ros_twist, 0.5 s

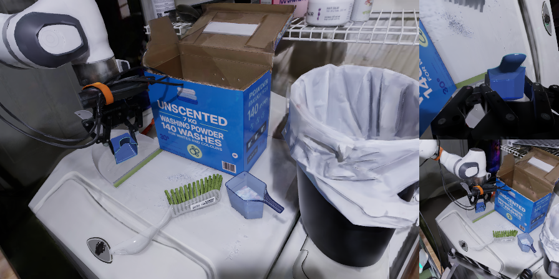R 438 -1 95, -5 -11 -99, -95 30 1, 55. Camera 195 -501 443, 62 54 -57, 61 -79 -8

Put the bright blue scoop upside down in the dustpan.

twist: {linear: {x: 0.026, y: 0.047, z: -0.011}, angular: {x: 0.61, y: -0.23, z: -0.27}}
gripper: {position: 0.016}
